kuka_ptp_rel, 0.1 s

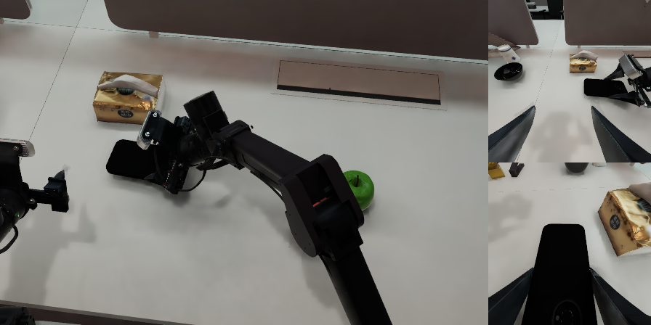R joints 42 137 106 -16 -32 -31, 395 155 37, 7 77 -63, 99 -10 -1, 83. L joints 7 33 27 -22 6 4, 267 322 166, 88 1 -48, 0 -100 0, 88. Camera -180 -91 960, 54 6 -84, 12 -99 0

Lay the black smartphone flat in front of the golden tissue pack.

R: PTP_REL {A1 0.79, A2 3.74, A3 6.67, A4 -3.04, A5 -0.17, A6 -0.22}
R: GRIP(42.3)
